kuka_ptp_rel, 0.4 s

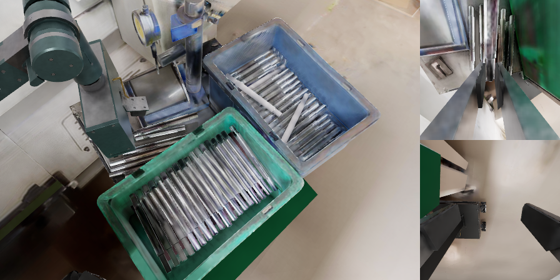R joints -70 73 100 -112 17 134 -5, 426 -415 173, -1 1 -100, 3 -100 -1, 80. L joints -112 -100 128 -93 -11 111 3, 475 172 101, 2 -10 -99, -71 -70 6, 11. Camera 289 -81 668, 39 19 -90, 46 -89 1

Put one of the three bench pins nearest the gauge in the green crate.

L: PTP_REL {A1 -7.77, A2 -2.33, A3 3.39, A4 -5.23, A5 -9.32, A6 5.08, A7 -10.55}
L: GRIP(0.0)
